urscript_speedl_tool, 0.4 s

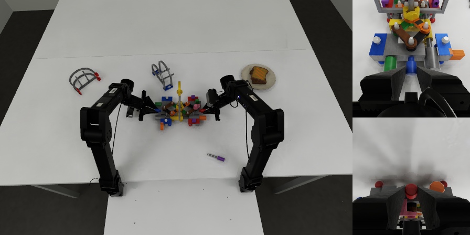R 124 874 525, -64 77 0, -1 -1 -100, 20. L -123 871 529, 78 63 -2, -2 -1 -100, 20. Camera 908, -2 87 49, 100 2 0

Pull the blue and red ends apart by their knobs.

speedl(in_tool([-0.001, 0.002, 0.001, -0.01, 0.00, 0.00]), a=5) # right
rq_move(159) # right
speedl(in_tool([0.001, 0.000, 0.002, -0.01, 0.00, 0.00]), a=5) # left
rq_move(159) # left
